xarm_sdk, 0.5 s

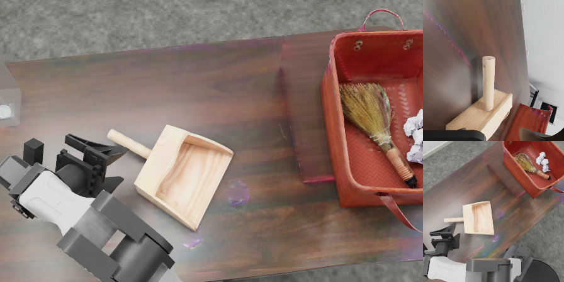R 341 28 95, 46 -67 -58, 37 -44 82, 74. Camera -55 8 1050, 36 -16 -92, -41 -91 0
arm.set_servo_cartesian([340.6, 28.4, 94.7, 125.2, 2.8, 36.3])
arm.set_gripper_position(850)

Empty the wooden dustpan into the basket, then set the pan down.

arm.set_servo_cartesian([341.3, 28.2, 105.9, 123.9, 0.8, 35.6])
arm.set_gripper_position(848)
